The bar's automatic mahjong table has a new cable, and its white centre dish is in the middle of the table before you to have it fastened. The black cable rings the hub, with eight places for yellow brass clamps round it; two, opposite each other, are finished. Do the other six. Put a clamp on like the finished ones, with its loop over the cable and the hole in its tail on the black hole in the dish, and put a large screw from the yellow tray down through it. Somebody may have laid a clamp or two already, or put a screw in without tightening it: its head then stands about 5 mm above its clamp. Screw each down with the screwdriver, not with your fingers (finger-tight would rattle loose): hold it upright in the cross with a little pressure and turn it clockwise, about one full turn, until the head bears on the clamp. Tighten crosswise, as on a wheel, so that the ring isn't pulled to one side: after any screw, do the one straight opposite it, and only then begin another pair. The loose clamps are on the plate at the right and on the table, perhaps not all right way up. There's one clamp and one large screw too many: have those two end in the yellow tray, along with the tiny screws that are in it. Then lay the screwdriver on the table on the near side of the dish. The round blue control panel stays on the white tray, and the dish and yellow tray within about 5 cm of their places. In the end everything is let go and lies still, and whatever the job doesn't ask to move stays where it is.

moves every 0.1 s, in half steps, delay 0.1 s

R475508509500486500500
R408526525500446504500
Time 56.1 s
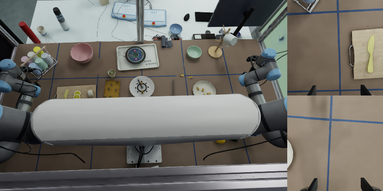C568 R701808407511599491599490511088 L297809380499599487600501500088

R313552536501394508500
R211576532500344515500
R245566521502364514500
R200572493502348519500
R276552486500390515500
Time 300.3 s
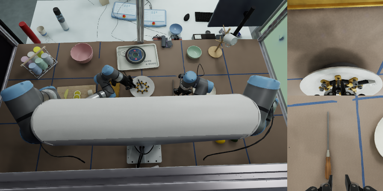C568 R573827383500600500600500495030 L484846410561579495507500600012

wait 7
L500502500
L500504500
L500506500
L500508500
L500508500
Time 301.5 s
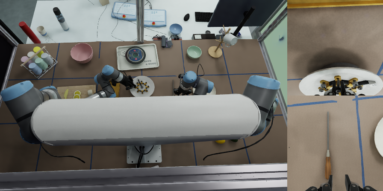C568 R573827383500600500600500495030 L484847410561579495507500600012

L500508500
L500506500
L500504500
hold
hold
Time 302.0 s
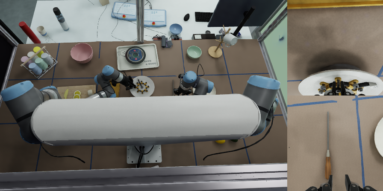C568 R573827383500600500600500495030 L484848410561579495507500600012

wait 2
L500500500500500500514
L500500500500500500506
L500500500500500500506
L500500500500500500506
hold
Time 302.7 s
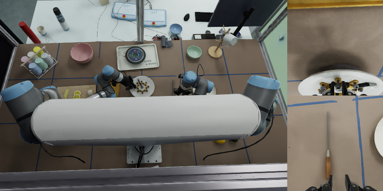C568 R573827383500600500600500495030 L484848410561579495507500600020

hold
L500470500
L500440500
L506422508502512506500
L507414517503522512500
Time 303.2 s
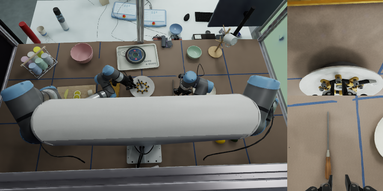C568 R573827383500600500600500495030 L485844410561579495508500600018

L511412521505534517500
L517412523507540521500
L514430518505534517500
L507452512503524512500
L503470507501514506500
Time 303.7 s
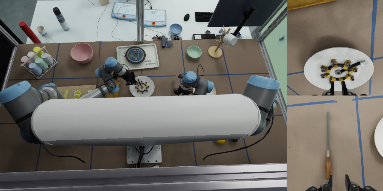C568 R573827383500600500600500495030 L487832412552585487525499597018

L500484504502506504500
L499490503
L499492503
L499494503
hold
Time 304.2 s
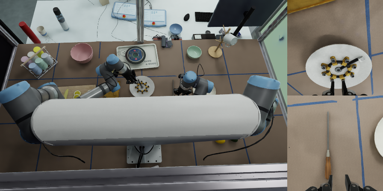C568 R573827383500600500600500495030 L487831413550585487527499596018

hold
hold
hold
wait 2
L499504498
L499504498
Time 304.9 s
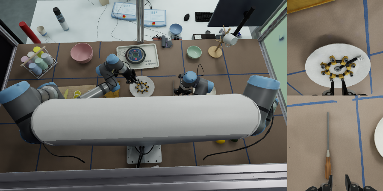C568 R573827383500600500600500495030 L487830413550585487527499596018

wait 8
L502494504
L507476510501504502500
L511452519502506504500
L519416529502510506500
L522382536503512507500
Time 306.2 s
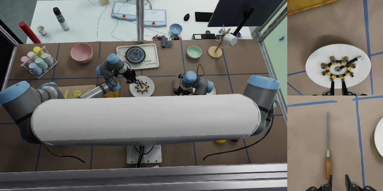C568 R573827383500600500600500495030 L487828414549586486528499596018

L524352540504514509500
L523326538504516509500
L518304531505518511500
L514290522504518509500
L507282512504518509500
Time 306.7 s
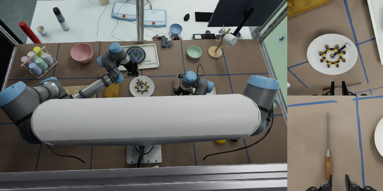C568 R573827383500600500600500495030 L490802419542589484537499593018

L502282499503518507500
L498290490502516506500
L494306481500516504500
L490330476501514502500
L490358476501510502500
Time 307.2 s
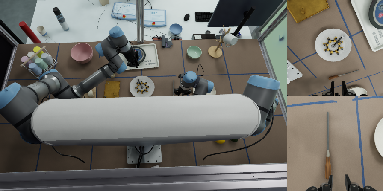C568 R573827383500600500600500495030 L490775418538591481544500590018

L491394480500508500500
L494430487
L499456492
L500474496
L502484499
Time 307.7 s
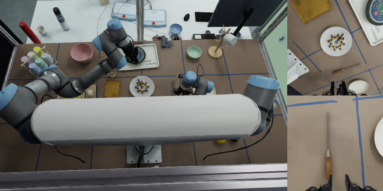C568 R573827383500600500600500495030 L489763416537591480547501588018

L500490500
L501492502
L501494502
L500496500
hold
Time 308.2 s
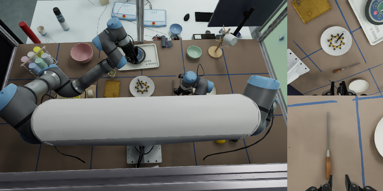C568 R573827383500600500600500495030 L489762416537591480547500588018

hold
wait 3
R480544498
R444626487
R427668477500502500500
R434648479
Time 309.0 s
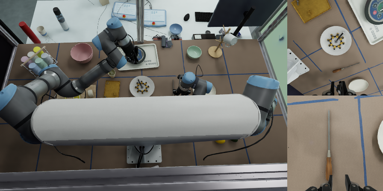C568 R570835382500600500600500495030 L489761416537591480547500588018

R453606481
R473562488
R486532493
R494516496
R497506499
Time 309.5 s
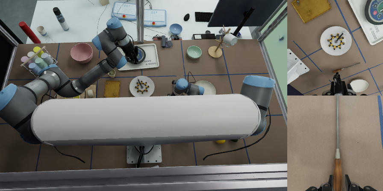C568 R564849380500600500600500494030 L489761416537591480547500588018

hold
R501496502
R503494501
R503494501
R503494501
R501494502
R503496501
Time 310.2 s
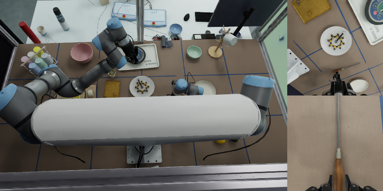C568 R564849380500600500600500495030 L489762416537591480547500588018

hold
hold
hold
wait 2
R500510504500500500516 L501498502500500500534
R500518509500500500516 L501498502500500500534
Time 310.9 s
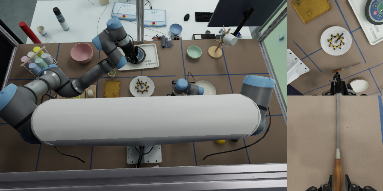C568 R564848380500600500600500495030 L489762416537591480547500588018

R498524512500500500516 L500498500500500500534
R499526513500500500516 L502498499500500500534
R500526515500500500508 L502498499500500500520
R500524515 L502498499500500500505
R499522513
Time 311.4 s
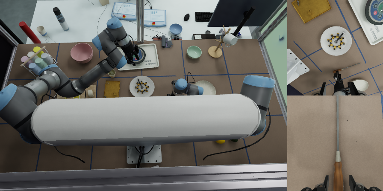C568 R564852382500600500600500494046 L489762416537591480547500588052

R498520512
R498518512
R500516509
R500514509
R500514509
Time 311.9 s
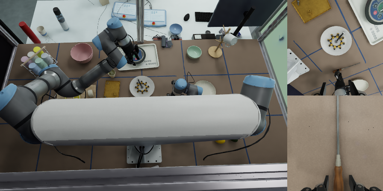C568 R564855383500600500600500494046 L489761416537591480547500588052

R500512509
R499512507
R499510507
R499510507
R498508505
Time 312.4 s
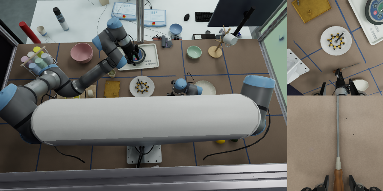C568 R564856384500600500600500494046 L489761416537591480547500588052

R498508505
R500508504
R500508504
R500508504
R500508504
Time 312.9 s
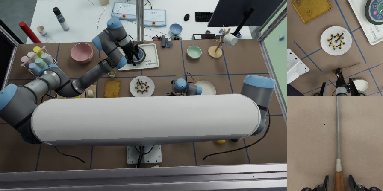C568 R564857385500600500600500494046 L489761416537591480547500588052

R498508505
R499508507
R498506505
R500506504
R499504503
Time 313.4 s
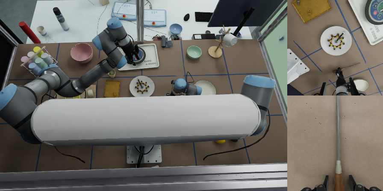C568 R564858385500600500600500494046 L489761416537591480547500588052

hold
hold
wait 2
R498500501500500500460
R500500500500500500460
R500500500500500500460
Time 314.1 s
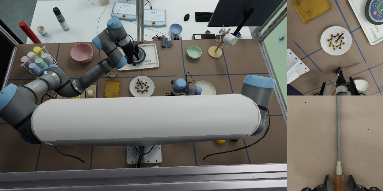C568 R564859386500600500600500494041 L489761416537591480547500588052

hold
R500500500500500500464
R500498500500500500476
R500498500500500500476
R500498500500500500476
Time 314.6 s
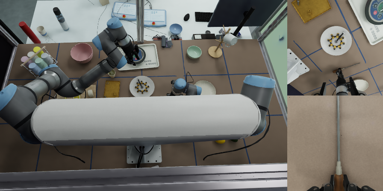C568 R564859386500600500600500494024 L489761416537591480547500588052

R500452500
R500404500
R500406500
R502426499
R502454499
R502476499
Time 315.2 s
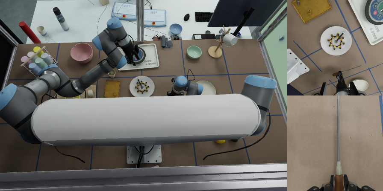C568 R564848386500600500600500494024 L489761416537591480547500588052

R502488499
R502494499
hold
hold
hold
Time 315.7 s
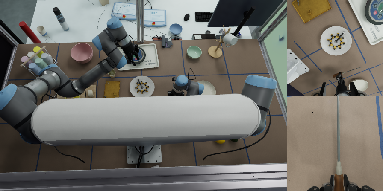C568 R564846386500600500600500494024 L489761416537591480547500588052

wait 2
R496502502
R493500503501504502490
R483498507503510503490
R473496514505516507490
R462494519507522512490
R451490523509530516490
R442486527511536519490
